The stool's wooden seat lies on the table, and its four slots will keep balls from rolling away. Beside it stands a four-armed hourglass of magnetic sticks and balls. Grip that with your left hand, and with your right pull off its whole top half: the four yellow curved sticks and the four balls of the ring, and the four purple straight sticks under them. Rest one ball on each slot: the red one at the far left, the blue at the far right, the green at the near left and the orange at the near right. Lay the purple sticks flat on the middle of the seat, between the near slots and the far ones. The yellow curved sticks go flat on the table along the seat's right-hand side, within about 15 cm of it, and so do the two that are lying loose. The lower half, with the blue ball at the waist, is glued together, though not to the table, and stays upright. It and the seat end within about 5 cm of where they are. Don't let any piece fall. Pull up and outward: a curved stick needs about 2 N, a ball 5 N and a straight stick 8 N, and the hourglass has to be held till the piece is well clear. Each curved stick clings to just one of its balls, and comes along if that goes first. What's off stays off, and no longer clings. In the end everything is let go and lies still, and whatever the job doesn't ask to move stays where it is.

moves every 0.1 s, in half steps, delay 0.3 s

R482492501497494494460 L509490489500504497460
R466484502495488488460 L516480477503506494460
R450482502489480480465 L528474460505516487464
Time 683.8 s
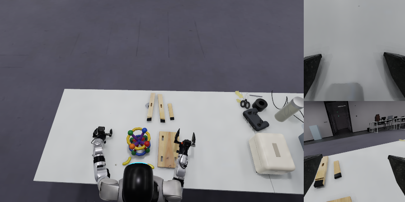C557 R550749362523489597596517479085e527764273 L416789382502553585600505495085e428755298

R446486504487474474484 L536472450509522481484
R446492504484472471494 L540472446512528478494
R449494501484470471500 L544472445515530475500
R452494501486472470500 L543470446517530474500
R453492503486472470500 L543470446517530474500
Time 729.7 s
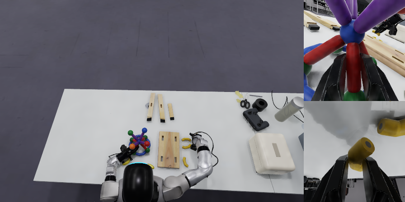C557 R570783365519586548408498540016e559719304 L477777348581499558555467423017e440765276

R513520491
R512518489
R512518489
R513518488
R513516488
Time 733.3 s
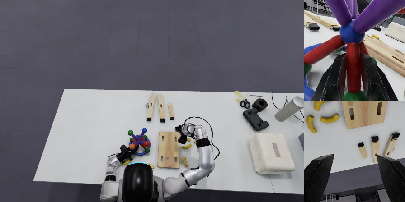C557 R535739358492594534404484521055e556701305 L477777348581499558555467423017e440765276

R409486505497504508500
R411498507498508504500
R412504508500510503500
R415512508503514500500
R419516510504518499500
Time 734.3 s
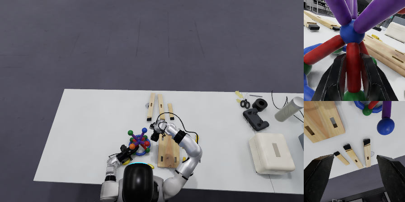C557 R499740360493594533408482535055e540698317 L477777348581499558555467423017e440765276

R449532515510524493500
R473522512506516497500
R483518514506510500500
R488522517506508500500
R487516512
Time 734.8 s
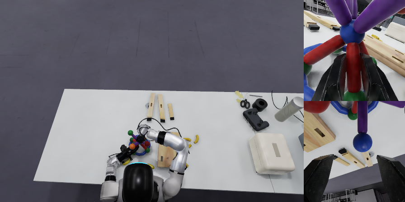C557 R486748361505592538414484548055e527698323 L477777348581499558555467423017e440765276

R491512514
R495512515
R494510511
R495508510
R494508508
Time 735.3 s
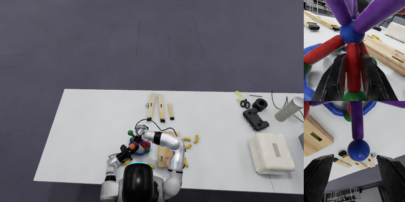C557 R485753363507592539416484552055e524701324 L477777348581499558555467423017e440765276

R493506507
R494504508
R494506508
R494504508
R493506507
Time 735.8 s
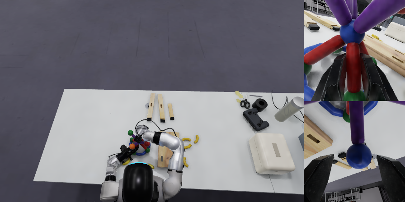C557 R485755365507592539416484552055e523703325 L477777348581499558555467423017e440765276

R494506508
R493506507
R494498505
R493496504
R494494503
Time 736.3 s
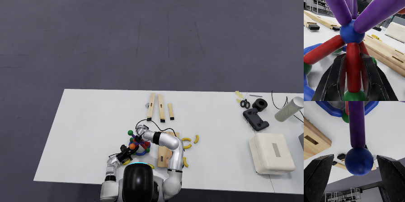C557 R486758366507592539416484552055e523704325 L477777348581499558555467423017e440765276

R494494503
R494496503
R494496503
R496496501
R496496501
R497496500
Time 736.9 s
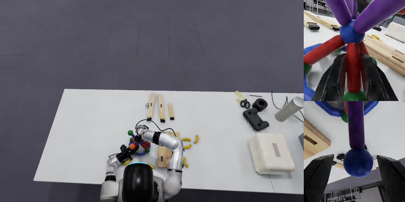C557 R485758366507591540416484551055e523704325 L477777348581499558555467423017e440765276

R497498500
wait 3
R499498501500500500460
R497498500500500500460
R499496501500500500460
R501496501500500500467
R507486510500500500467
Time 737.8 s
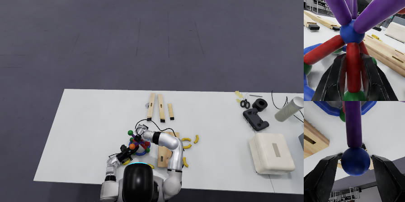C557 R485757366506591540416483551033e522704325 L477777348581499558555467423017e440765276

R511478517500500500467
R522464529
R531452542
R546472529
R560488518496502498490
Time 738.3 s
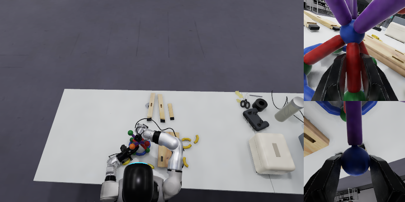C557 R486754369506591541415483550033e523703325 L477777348581499558555467423017e440765276

R571508503
R568528488496502496490
R570538481496502493490
R567540481496502493490
R567542481496502496490
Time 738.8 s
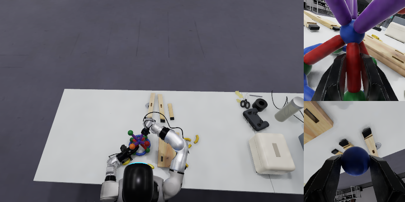C557 R499751373507591540416483552033e531702323 L477777348581499558555467423017e440765276

R569542480496502496490
R569542480496502496490
R566540480496502493490
R566542480496502493490
R566542480495502494490
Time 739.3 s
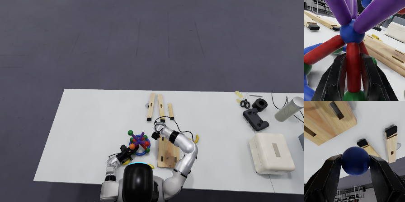C557 R514759369511592539417487555033e541703319 L477777348581499558555467423017e440765276

R567542478496502496490
R566542480496502496490
R556542481495502494490
R546542485495502494490
R534540487495502494490e512524495
